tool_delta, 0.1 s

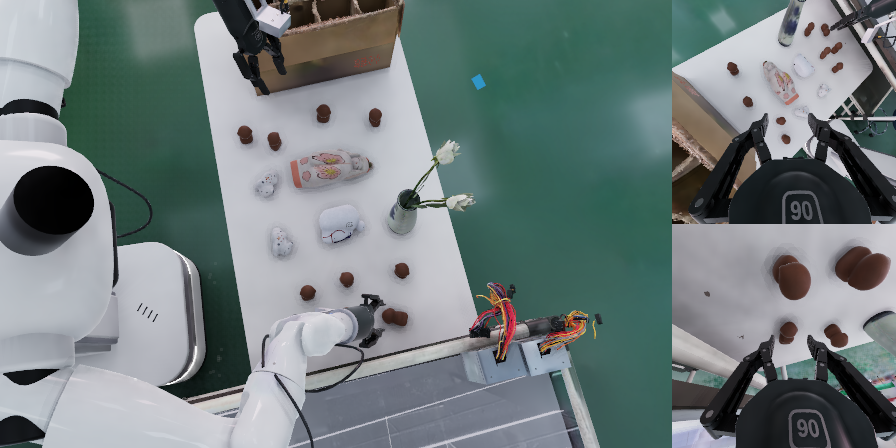R 111 1269 82, 42 90 14, 5 -18 98, 58. L -144 1046 601, 33 84 -43, -46 -25 -85, 69. Camera 1333, 0 97 24, 100 0 0

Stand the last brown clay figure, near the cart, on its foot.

R499500501500500500499 L500500500500500500501
